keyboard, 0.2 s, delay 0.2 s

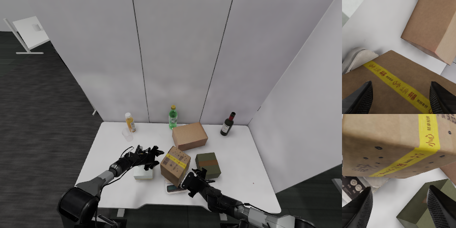R 113 800 267, -29 72 62, 52 -43 74, 59. L -60 804 374, 62 67 40, 40 -71 58, 61. Camera 956, 1 75 66, 100 -1 0

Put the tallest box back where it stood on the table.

R> a2 s1 L> r1 x1
